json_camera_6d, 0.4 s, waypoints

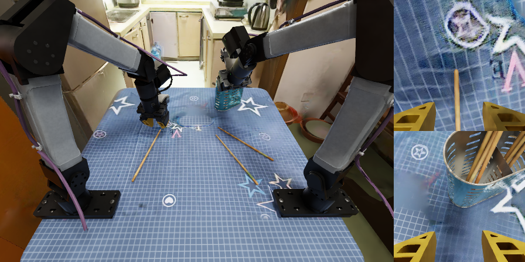R 120 -171 689, -11 13 99, 97 -21 14, 36. L -150 -25 682, 6 67 74, 98 12 -18, 36. Camera 478, 0 -76 -66
{"right": {"position": [0.120, -0.171, 0.689], "rotation": [-0.220, -0.970, 0.102, 0.969, -0.205, 0.139], "gripper": 0.036}, "left": {"position": [-0.150, -0.025, 0.682], "rotation": [0.208, -0.731, 0.650, 0.976, 0.115, -0.183], "gripper": 0.036}}

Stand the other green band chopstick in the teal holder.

{"right": {"position": [0.111, -0.092, 0.675], "rotation": [-0.307, -0.878, 0.366, 0.945, -0.237, 0.224], "gripper": 0.036}, "left": {"position": [-0.150, -0.025, 0.682], "rotation": [0.208, -0.731, 0.650, 0.976, 0.115, -0.183], "gripper": 0.036}}
